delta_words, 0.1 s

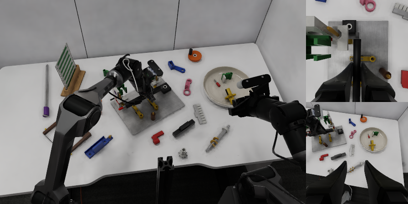R 265 740 515, -21 71 67, 96 1 29, 34. L -15 960 702, 27 94 19, 54 2 -84, 13. Camera 1039, 0 82 57, 100 0 0

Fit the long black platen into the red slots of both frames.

R right 0 tipaway 0 open 1 L left 9 away 14 ccw 1 close 13
